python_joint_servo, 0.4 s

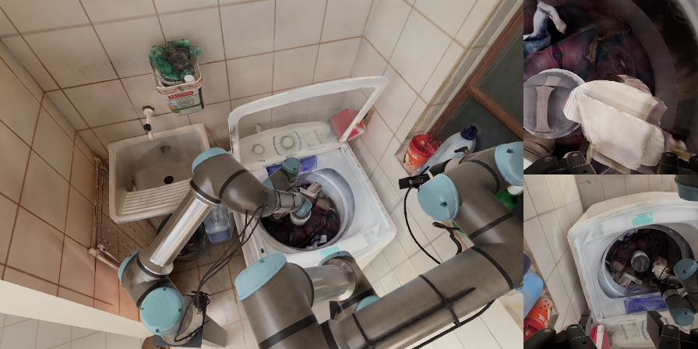R joints 27 -129 108 -77 -65 -69, 323 -395 1084, 43 7 -90, -15 99 1, 62. L joints 46 -34 87 -143 -86 -50, 600 -69 496, 5 5 -100, -10 99 5, 61. Camera -105 14 1737, 56 2 -83, 4 -100 0
right.servo_j([0.478, -2.257, 1.878, -1.345, -1.143, -1.207])
right.gripper.move(0.062)
left.servo_j([0.804, -0.598, 1.516, -2.491, -1.498, -0.866])
left.gripper.move(0.061)

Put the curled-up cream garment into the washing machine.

left.servo_j([0.812, -0.527, 1.471, -2.498, -1.485, -0.803])
left.gripper.move(0.023)
